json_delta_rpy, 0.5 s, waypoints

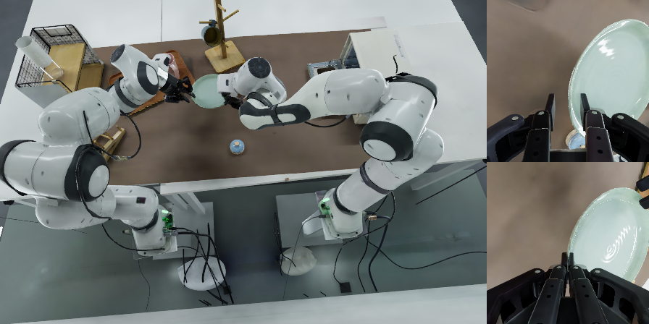R 412 45 140, 30 33 -90, 66 61 44, 4. L 446 198 145, 10 -48 -87, 31 -82 49, 30. Camera -229 14 1065, 37 -2 -93, -8 -100 -2

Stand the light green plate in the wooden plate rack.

{"right": {"position": {"x": -0.2, "y": -0.2, "z": 0.2}, "rotation": {"roll": -0.3, "pitch": -0.1, "yaw": 0.5}, "grip": 0.00}, "left": {"position": {"x": 4.8, "y": -5.9, "z": -9.6}, "rotation": {"roll": 0.5, "pitch": 0.3, "yaw": -1.3}, "grip": 0.00}}
